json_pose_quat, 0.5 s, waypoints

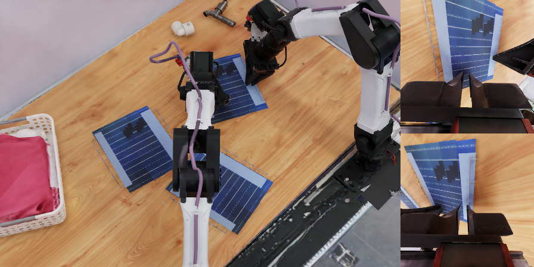R 386 -261 24, 38 22 -90, -37 -85 -37, 16. L 391 -145 22, 31 -56 -77, -36 -81 45, 15. Camera -190 460 1186, 39 -36 -85, -68 -74 0
{"right": {"position": [0.386, -0.261, 0.024], "rotation": [0.154, -0.949, 0.221, -0.163], "gripper": 0.016}, "left": {"position": [0.391, -0.145, 0.022], "rotation": [0.274, 0.930, -0.134, 0.206], "gripper": 0.015}}

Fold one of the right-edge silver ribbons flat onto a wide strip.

{"right": {"position": [0.395, -0.262, 0.070], "rotation": [0.162, -0.940, 0.213, -0.213], "gripper": 0.015}, "left": {"position": [0.394, -0.147, 0.054], "rotation": [0.277, 0.927, -0.134, 0.215]}}
